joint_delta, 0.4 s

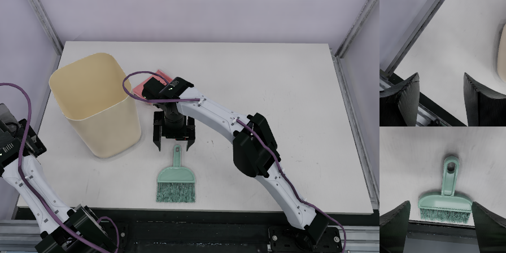R joints 52 141 133 -77 -1 49, 269 83 70, 3 7 -100, 4 -100 -7, 78. L joints 46 55 48 -40 6 5, 191 482 177, 55 42 -72, 61 -79 1, 55. Camera -173 12 956, 50 2 -87, 2 -100 -1

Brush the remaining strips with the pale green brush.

R503505506450509523501 L500500500500500500499
